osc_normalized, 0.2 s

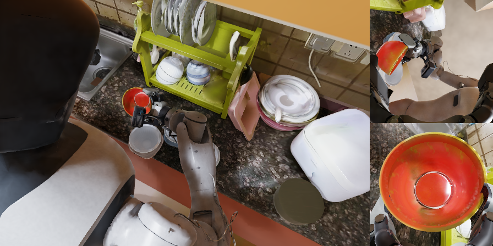R 372 97 145, 13 96 -23, 67 9 74, 107. L 381 251 331, 42 -88 -20, -17 -30 94, 120. Camera 10 -297 850, 44 25 -86, 50 -87 0

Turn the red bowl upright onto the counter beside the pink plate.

[-0.002, 0.081, -0.048, -0.058, 0.129, 0.013, -0.11, 0.018, 0.101, 0.063, 0.016, -0.041, 0.040, -1.00]
